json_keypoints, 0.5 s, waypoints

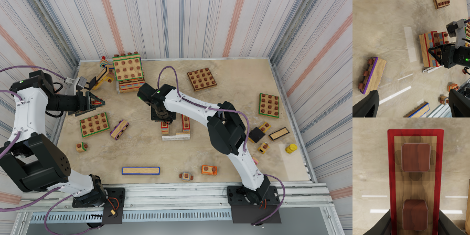R 331 47 64, 26 0 -97, 1 -100 1, 31. L 302 295 217, 34 -66 -67, -15 -74 65, 69. Camera -113 -6 845, 49 0 -87, -2 -100 -1
{"right": {"points": [300.1, 47.7, 179.7, 330.8, 72.8, 63.5, 331.1, 21.5, 63.9]}, "left": {"points": [262.1, 374.5, 297.4, 295.6, 262.2, 245.9, 309.1, 328.5, 187.5]}}

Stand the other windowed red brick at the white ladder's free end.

{"right": {"points": [297.7, 45.8, 167.3, 328.7, 56.0, 51.4, 329.1, 36.0, 51.5]}, "left": {"points": [262.2, 374.4, 297.4, 295.6, 261.7, 246.3, 309.1, 328.3, 187.4]}}
